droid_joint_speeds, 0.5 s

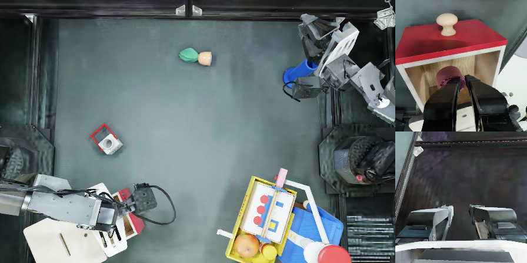R joints -42 -35 55 69 -15 -155, 281 -241 262, 80 53 -26, 21 15 97, 22. L joints -17 -3 31 -18 59 -33, -152 189 93, -27 4 -96, -88 -42 23, 5. Camera -7 3 835, 11 -4 -99, -1 -100 4

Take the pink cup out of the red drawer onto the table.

[0.00, 0.00, 0.00, 0.00, 0.00, 0.00, 0.66, -0.08, -0.07, -0.30, 0.72, 0.13, -0.67, 1.00]
